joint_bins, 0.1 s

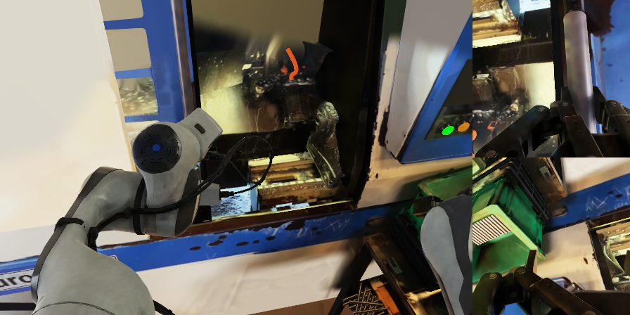R joints -4 -63 -7 -161 -2 126 -9, 345 -265 402, 48 0 -88, 0 100 0, 88. L joints 7 -55 1 -168 5 158 -7, 419 272 394, 69 11 -72, -18 98 -2, 24. Camera -122 53 966, 69 15 -71, 21 -98 0

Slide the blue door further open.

128 128 128 128 128 128 128 255 128 128 128 128 128 128 128 0
